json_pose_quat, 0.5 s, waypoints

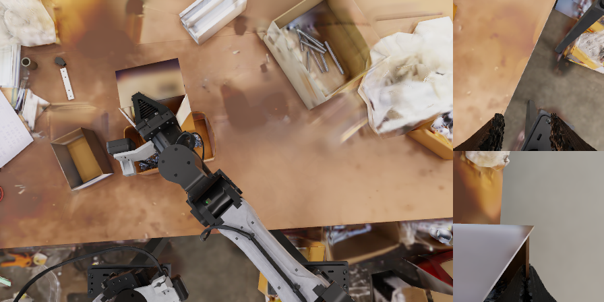R 419 150 245, 79 59 -20, 22 4 98, 2. L 79 114 210, 21 -41 -89, -89 -45 0, 36. Camera 298 2 857, 4 -3 -100, -1 -100 3
{"right": {"position": [0.419, 0.150, 0.245], "rotation": [0.255, 0.381, 0.673, 0.580], "gripper": 0.002}, "left": {"position": [0.079, 0.114, 0.210], "rotation": [0.124, 0.826, -0.511, 0.203], "gripper": 0.036}}

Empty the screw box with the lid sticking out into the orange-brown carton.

{"right": {"position": [0.384, 0.145, 0.280], "rotation": [0.358, 0.267, 0.578, 0.683], "gripper": 0.000}}
